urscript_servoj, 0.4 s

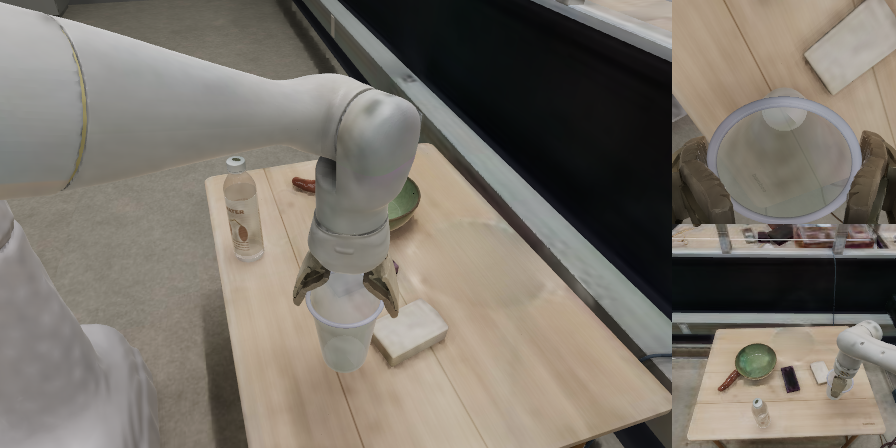R joints -30 39 54 88 -32 66 -34, 483 -224 142, 0 0 -100, 89 -46 0, 115. Camera 334 -622 621, 25 74 -62, 95 -32 0
servoj([-0.5186, 0.6780, 0.9375, 1.5363, -0.5605, 1.1473, -0.5946])
rq_move(84)

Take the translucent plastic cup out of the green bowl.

servoj([-0.5394, 0.7377, 0.9167, 1.5644, -0.6123, 1.0882, -0.5872])
rq_move(145)
